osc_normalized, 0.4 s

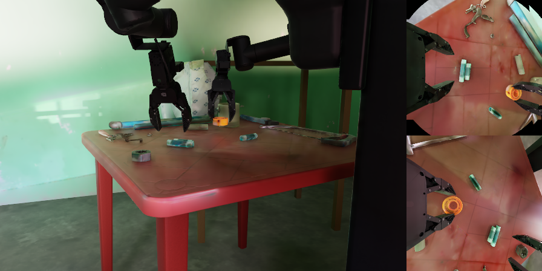R 421 -263 59, -20 27 -94, 80 59 0, 58. L 422 16 62, 13 -32 -94, -93 -37 0, 83. Camera -271 818 257, 57 -80 -20, -81 -58 0

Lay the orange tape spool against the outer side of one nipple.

[0.051, 0.282, -0.017, 0.004, 0.008, -0.176, 0.69, -0.024, 0.272, 0.022, 0.010, -0.004, 0.201, -0.52]
